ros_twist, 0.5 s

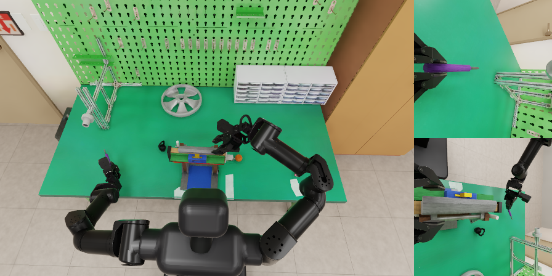R 480 -38 361, 3 70 -71, 100 -3 2, 52. L 511 586 59, 75 45 -48, 52 -85 0, 16. Camera -151 -29 1428, 54 2 -84, 4 -100 0

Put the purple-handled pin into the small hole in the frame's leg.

right_twist: {linear: {x: -0.041, y: -0.061, z: -0.036}, angular: {x: 0.31, y: -0.12, z: -0.27}}
right_gripper: {position: 0.053}
left_twist: {linear: {x: 0.002, y: -0.059, z: 0.034}, angular: {x: 0.00, y: 0.01, z: -0.43}}
left_gripper: {position: 0.000}
